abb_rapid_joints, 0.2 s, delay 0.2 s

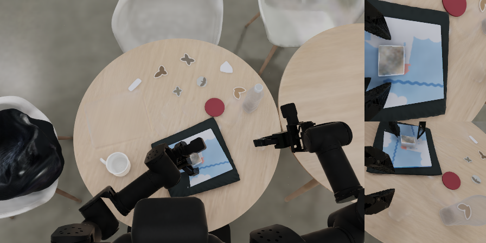R joints -34 -63 40 -86 -69 62 26, 422 -332 146, 17 50 -85, 33 -84 -43, 35. L joints -21 8 -53 -94 -16 70 -37, 372 -73 37, 17 -39 -91, -92 -40 0, 86. Camera 75 -38 1427, 32 1 -95, 1 -100 -1
T_ROB_R: MoveAbsJ [-33.8,-63.4,39.8,-86.1,-69.0,62.4,25.7], vmax, fine, tool0;
T_ROB_R: g_MoveTo 34.7;
T_ROB_L: MoveAbsJ [-21.1,7.7,-53.0,-94.3,-16.1,69.6,-36.8], vmax, fine, tool0;
T_ROB_L: g_MoveTo 86.4;

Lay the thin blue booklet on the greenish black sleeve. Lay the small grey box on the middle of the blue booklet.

T_ROB_R: g_MoveTo 35.6;
T_ROB_L: MoveAbsJ [-21.5,8.4,-53.2,-96.8,-16.2,71.9,-37.9], vmax, fine, tool0;
T_ROB_L: g_MoveTo 87.5;
